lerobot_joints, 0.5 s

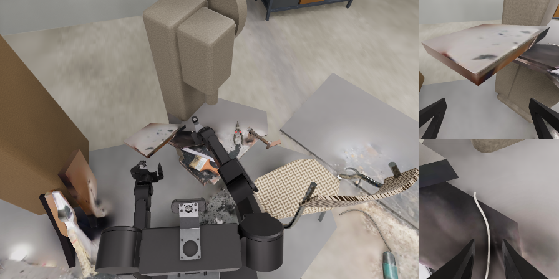R joints -43 0 32 -52 -21 2 58, 614 -31 15, 48 24 -84, 45 -90 0, 33. L joints -5 -4 1 105 5 0 -33, 442 217 56, 92 -3 -38, -2 -100 1, 99. Camera -102 -47 1205, 50 -3 -86, -7 -100 0
{"right_j1.pos": -42.6, "right_j2.pos": 0.2, "right_j3.pos": 31.9, "right_j4.pos": -52.3, "right_j5.pos": -21.2, "right_j6.pos": 2.5, "right_j7.pos": 57.7, "right_grip.pos": 33, "left_j1.pos": -4.6, "left_j2.pos": -4.3, "left_j3.pos": 0.5, "left_j4.pos": 104.9, "left_j5.pos": 5.3, "left_j6.pos": 0.2, "left_j7.pos": -32.7, "left_grip.pos": 99}

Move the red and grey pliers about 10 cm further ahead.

{"right_j1.pos": -38.7, "right_j2.pos": 4.5, "right_j3.pos": 29.6, "right_j4.pos": -66.3, "right_j5.pos": -19.8, "right_j6.pos": -4.8, "right_j7.pos": 62.1, "right_grip.pos": 46, "left_j1.pos": -4.6, "left_j2.pos": -4.3, "left_j3.pos": 0.5, "left_j4.pos": 104.9, "left_j5.pos": 5.3, "left_j6.pos": 0.2, "left_j7.pos": -32.7, "left_grip.pos": 99}
